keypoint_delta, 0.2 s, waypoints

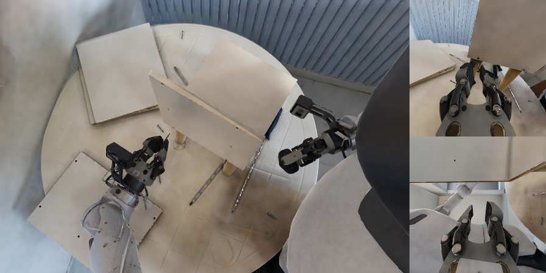R 182 834 152, -92 0 -39, 0 100 0, 28. L -107 919 218, 54 0 84, 80 -31 -52, 8. Camera 1075, 0 97 25, 100 0 0

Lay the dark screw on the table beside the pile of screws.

R500500500500505500500496500 L514499487493501505504494498
